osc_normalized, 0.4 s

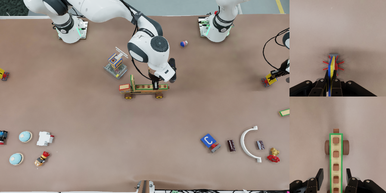R 450 71 147, 0 -2 -100, 100 4 0, 48. L 377 798 79, 0 0 -100, 19 -98 0, 9. Camera 861 37 1038, -35 -2 -94, -1 100 -2

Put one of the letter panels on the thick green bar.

[0.004, -0.041, 0.280, 0.000, 0.000, 0.000, -0.07, -0.004, -0.029, 0.157, -0.002, -0.001, -0.012, 0.99]
